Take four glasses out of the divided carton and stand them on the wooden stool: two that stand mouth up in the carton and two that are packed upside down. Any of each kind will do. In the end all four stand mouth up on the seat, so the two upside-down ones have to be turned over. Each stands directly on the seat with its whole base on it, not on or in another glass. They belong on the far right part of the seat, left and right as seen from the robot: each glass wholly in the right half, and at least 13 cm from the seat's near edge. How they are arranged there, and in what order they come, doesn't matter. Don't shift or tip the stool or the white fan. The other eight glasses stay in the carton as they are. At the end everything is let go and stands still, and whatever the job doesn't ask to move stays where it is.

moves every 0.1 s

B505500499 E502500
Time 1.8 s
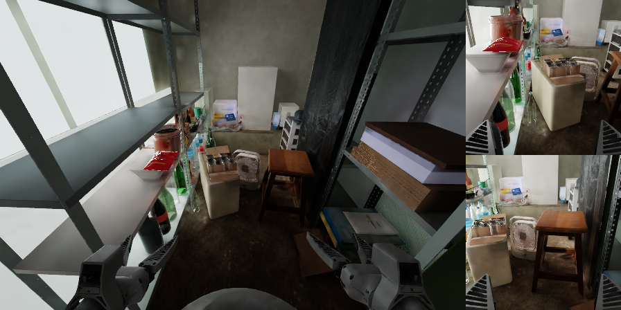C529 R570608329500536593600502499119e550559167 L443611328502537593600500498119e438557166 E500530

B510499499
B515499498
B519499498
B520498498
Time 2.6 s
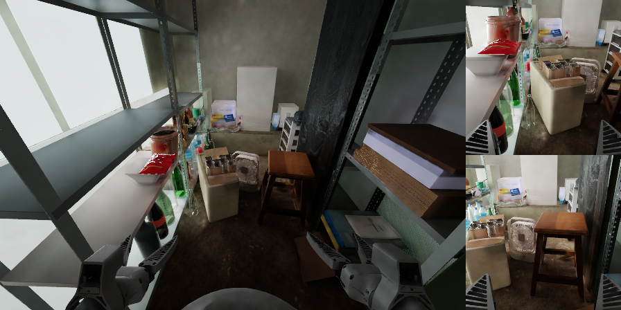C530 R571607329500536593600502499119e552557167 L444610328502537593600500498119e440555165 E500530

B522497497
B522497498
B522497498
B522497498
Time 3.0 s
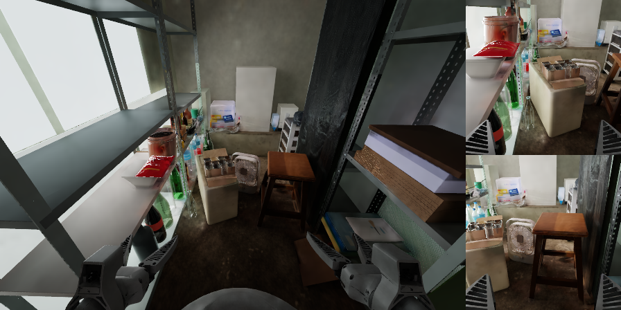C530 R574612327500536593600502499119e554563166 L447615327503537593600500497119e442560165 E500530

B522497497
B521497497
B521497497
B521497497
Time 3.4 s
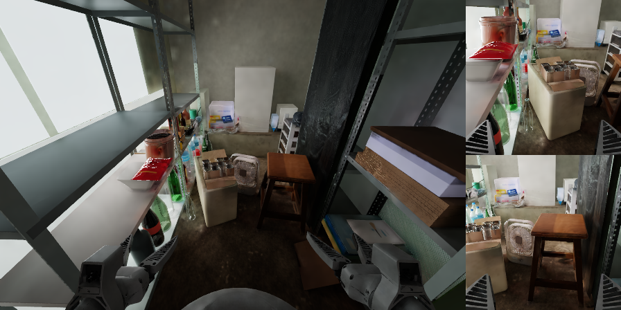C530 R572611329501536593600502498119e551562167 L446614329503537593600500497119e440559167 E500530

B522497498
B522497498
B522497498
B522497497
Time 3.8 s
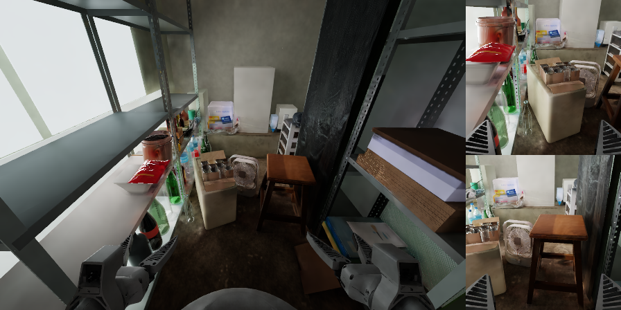C530 R570610328500536593600502499119e550561167 L443613328503537593600500497119e438558165 E500530

B522497497
B522497497
B522497498
B522497498
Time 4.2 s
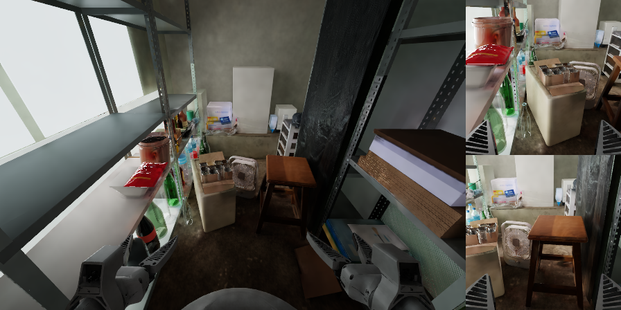C530 R569611326500536593600502499119e549562165 L442614326503537593600500497119e437560164 E500530

B522497498
B521497497
B521497497
B521497497
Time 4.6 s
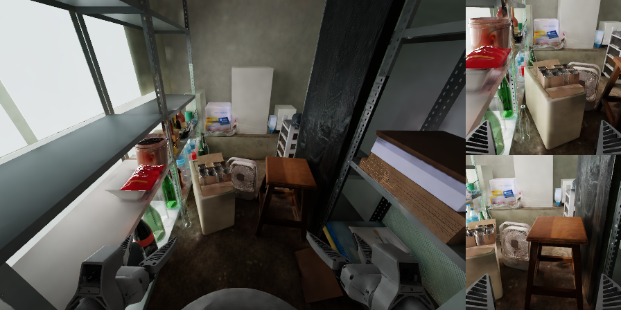C530 R569610327500536593600502499119e549561166 L442613327502537593600500497119e437559165 E500530

B522497498
B522497498
B522497497
B522497497
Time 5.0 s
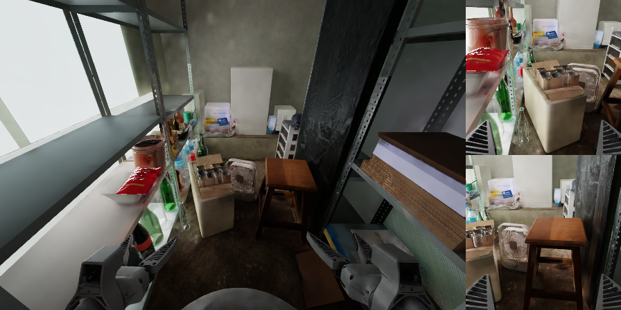C529 R573608328500536593600502499119e553559166 L446611327502537593600500497119e441556165 E500530

B522497497
B522497498
B522497498
B522496498
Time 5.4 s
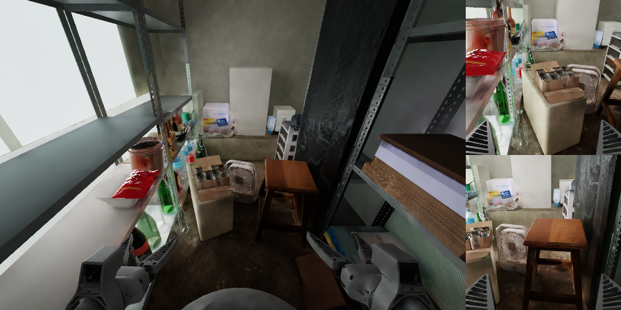C530 R573614326500536593600502499119e553565165 L446617326503537593600500497119e441562163 E500530

B521496497
B521496497
B521497497
B522497498
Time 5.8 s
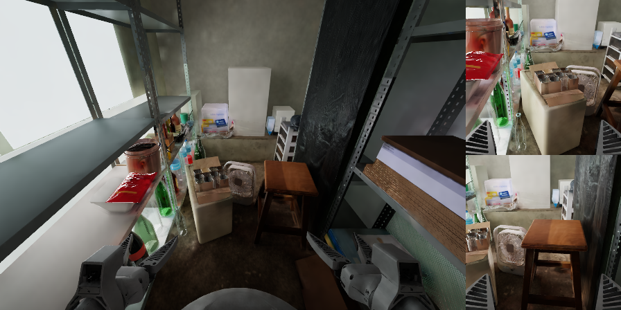C530 R572612329502536593600502497119e549562168 L446615331505537593600500495119e437560169 E500530

B522497498
B522497498
B522497497
B522497497
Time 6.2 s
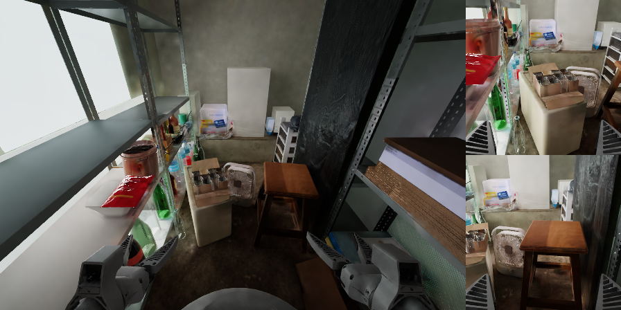C530 R572609327499536593600502500119e554560165 L445612325501537593600500498119e442557163 E500530

B522497497
B522497498
B522497498
B522497498
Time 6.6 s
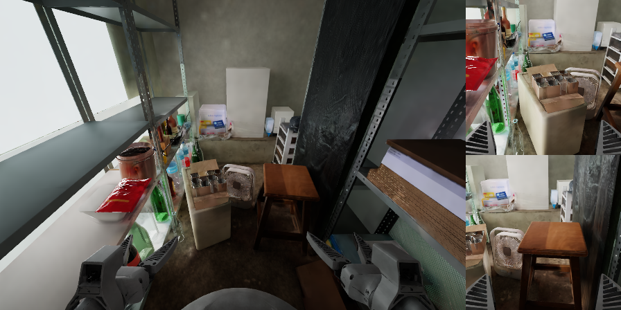C530 R570611329500536593600502499119e550562167 L444614329503537593600500497119e438559167 E500530

B522497497
B522497497
B521497497
B521497498
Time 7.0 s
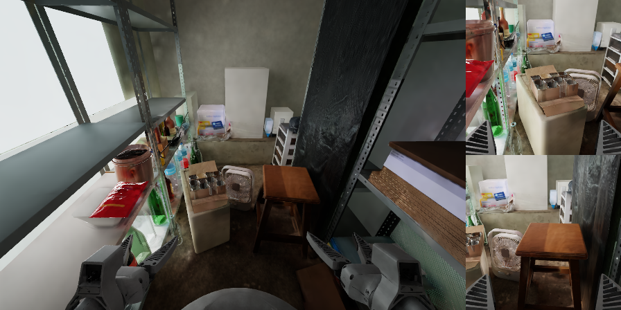C530 R571611330500536593600502499119e551561168 L444614329502537593600500498119e439559166 E500530

B521497498
B522497498
B522497497
B522497497
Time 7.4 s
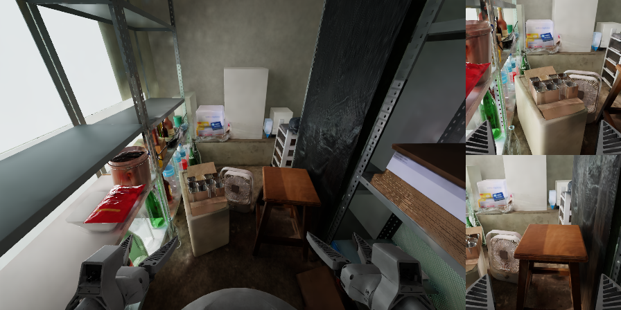C530 R570614332500536593600502499119e550564170 L443617331502537593600500497119e438562169 E500530

B522497497
B522497498
B522497498
B522497498
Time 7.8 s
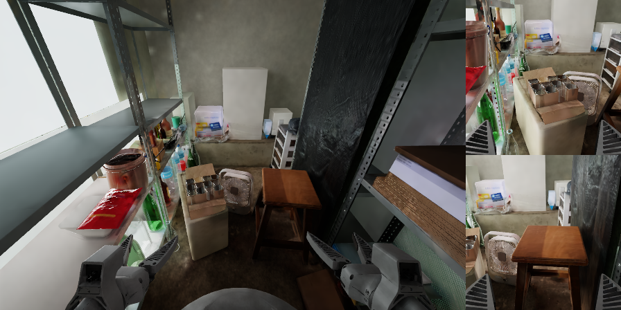C530 R571611327501536593600502498119e549562165 L444614328504537593600500496119e437560165 E500530

B522497497
B522497497
B522497497
B522497498
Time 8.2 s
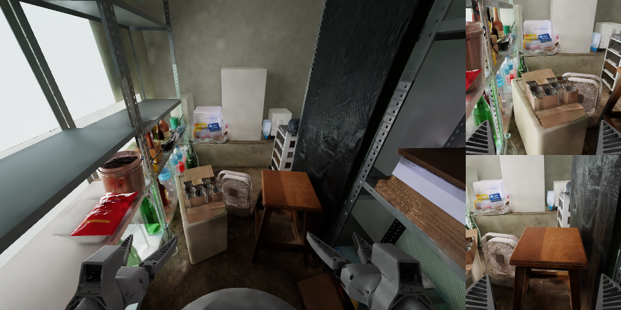C530 R572612334500536593600502500119e553563172 L445615333502537593600500498119e441561170 E500530

B522497498
B522497498
B521497497
B521497497
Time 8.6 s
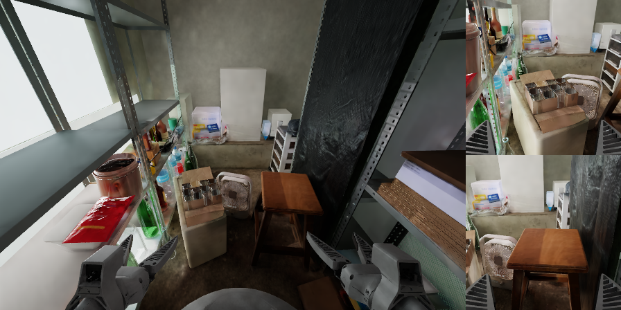C530 R572612330499536593600502500119e554563168 L445615328501537593600500498119e442560165 E500530

B521497497
B522497498
B522497498
B522497498
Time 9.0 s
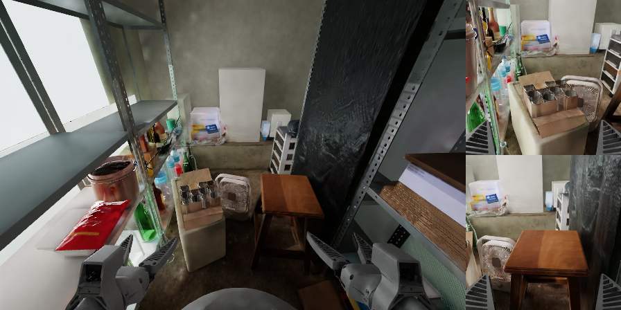C530 R572615327500536593600502499119e552566165 L445618327503537593600500497119e440563164 E500530

B522497497
B522497497
B522497497
B522497497
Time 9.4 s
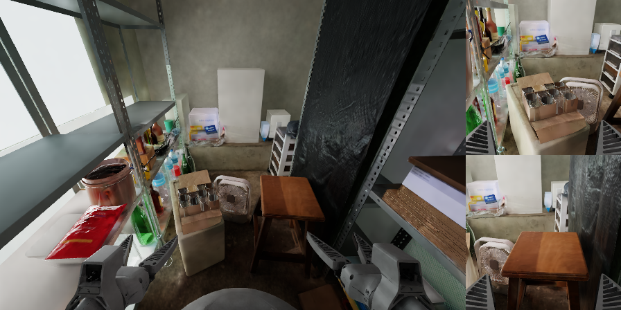C530 R572610328501536593600502498119e551561167 L445613329503537593600500497119e439558166 E500530

B522497498
B522497498
B522497498
B522497497
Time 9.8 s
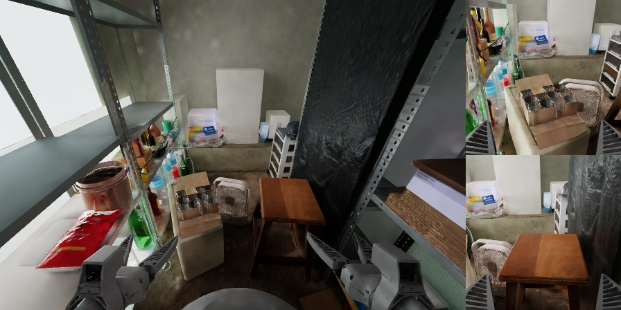C530 R571611329500536593600502499119e551561167 L444614328502537593600500498119e439559165 E500530

B522497497
B522497497
B522497498
B521497498
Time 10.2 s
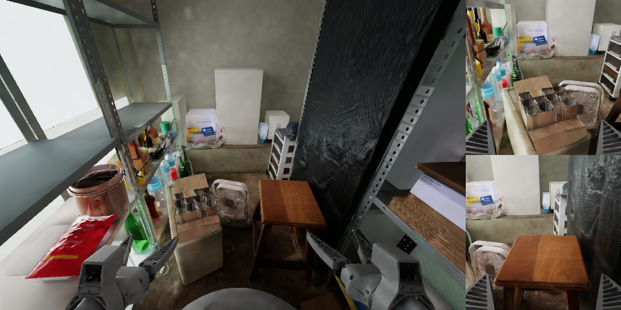C530 R570613329500536593600502499119e549563167 L443616329503537593600500497119e437561166 E500530

B521497498
B521497497
B522497497
B522497497
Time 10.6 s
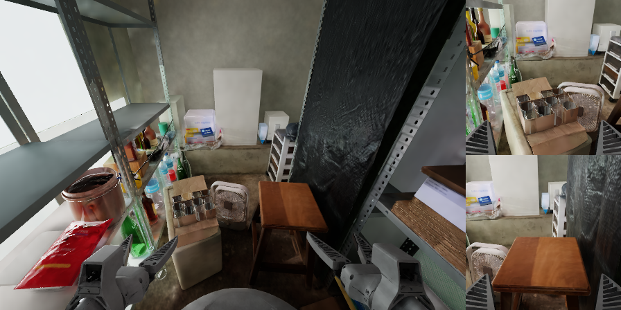C530 R571610328501536593600502499119e550560166 L444613328503537593600500497119e438558165 E500530

B522497498
B522497498
B522497498
B522497497
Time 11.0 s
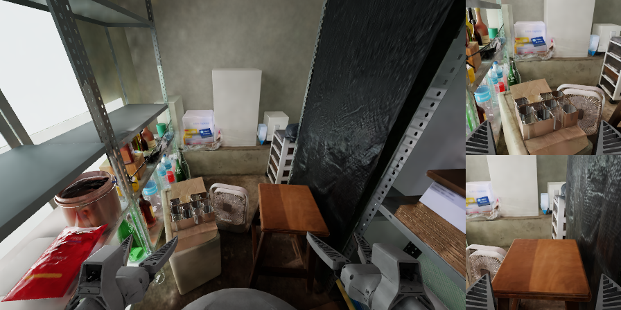C530 R569611331500536593600502499119e549561169 L442614330502537593600500498119e437559168 E500530

B522497497
B522497497
B522497498
B522497498
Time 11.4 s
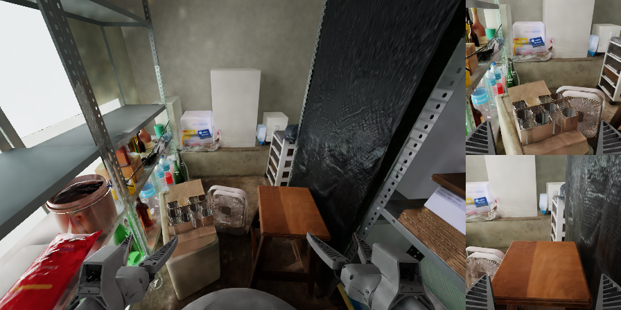C530 R569614324500536593600502499119e549565162 L442617324503537593600500497119e437562161 E500530

B522497497
B522497497
B522497497
B522497498
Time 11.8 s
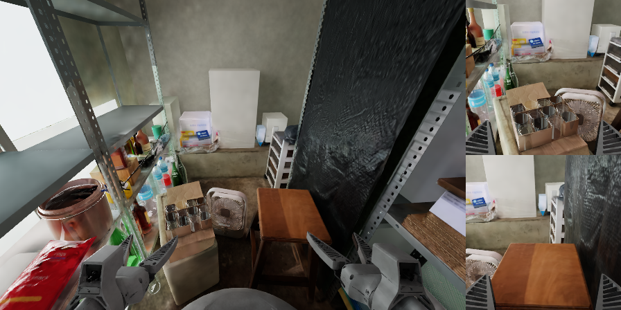C530 R574612325500536593600502499119e553562163 L447615324503537593600500497119e442560162 E500530

B522497498
B522497498
B522497497
B522497497
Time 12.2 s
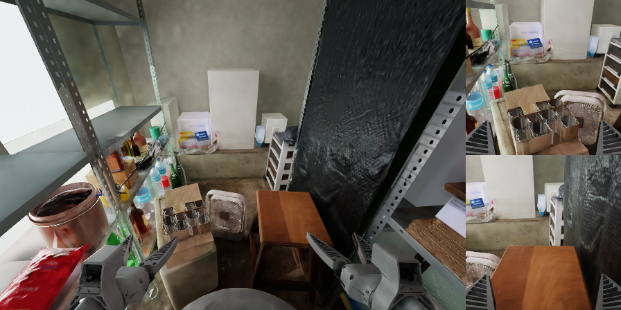C530 R568607328500536593600502499119e547557166 L441610328503537593600500497119e436555165 E500530

B521497498
B521497498
B521497498
B517498498
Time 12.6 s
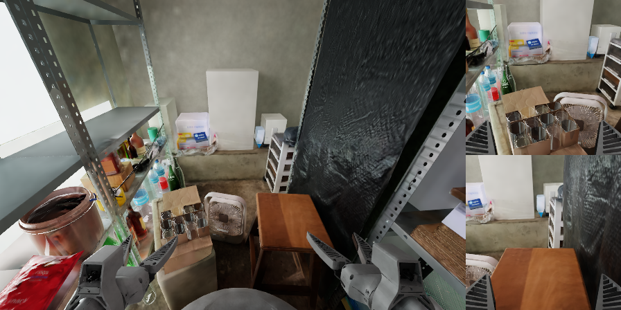C530 R570611328500536593600502499119e551562166 L443614327502537593600500498119e439560164 E500530

B512498499
B507498499
hold
hold
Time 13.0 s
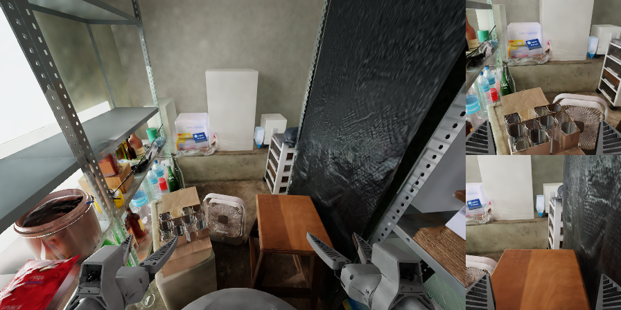C530 R573610322500536593600502499119e552561160 L446613322503537593600500497119e440559160 E500530

hold
hold
L503501506500500500460
L505503512500501500460
L511507528499502501460
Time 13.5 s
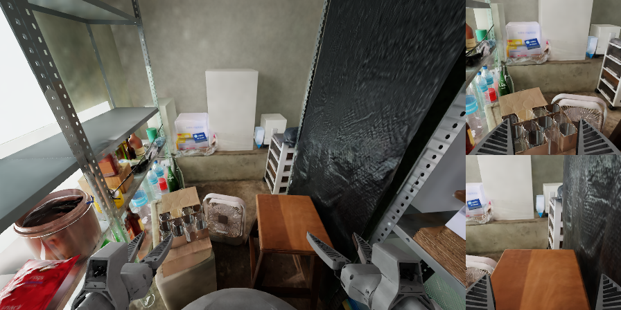C530 R573610322500536593600502499119e552561160 L447614324503537593600500497075e440562161 E500530

L517510541499502501460
L522509556500503502460
L523511563500504502465
L523510567499505502480
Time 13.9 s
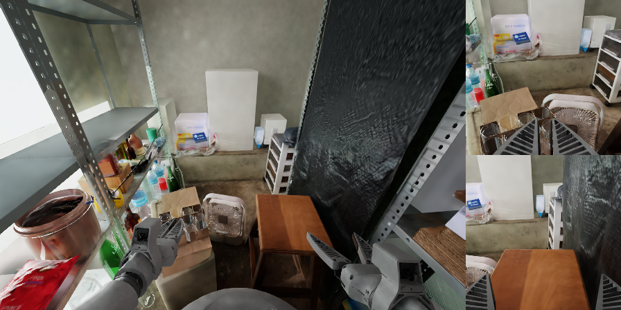C530 R573610322500536593600502499119e552561160 L457622345507541591600501491008e436590185 E500530

L523510567499505503494
L522510568498505504505
L521512567497505504500
L520512568496506504500
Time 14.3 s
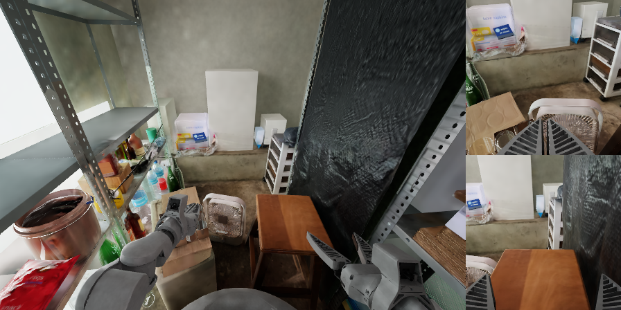C530 R573610322500536593600502499119e552561160 L467630370512547588599505483004e434605218 E500530

L520513567496506504500
L518515567494508506500
L517518566492509507500
L511521565487512509500
